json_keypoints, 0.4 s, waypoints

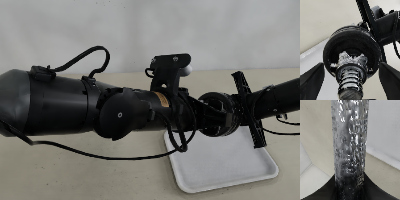R 340 -174 135, 31 68 -67, -83 -16 -54, 21. L 283 -111 204, 46 -69 -55, -59 -71 39, 75. Camera 7 -10 487, 75 0 -66, -2 -100 -2
{"right": {"points": [302.9, -255.1, 215.1, 356.6, -170.6, 145.8, 322.6, -177.0, 123.8]}, "left": {"points": [227.3, -28.3, 270.2, 254.9, -144.9, 222.4, 310.9, -78.0, 185.5]}}

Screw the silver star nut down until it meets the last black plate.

{"right": {"points": [305.3, -252.9, 224.3, 351.8, -168.6, 152.1, 335.3, -171.2, 141.2]}, "left": {"points": [229.1, -28.1, 270.1, 326.3, -94.6, 217.2, 241.7, -130.0, 191.9]}}
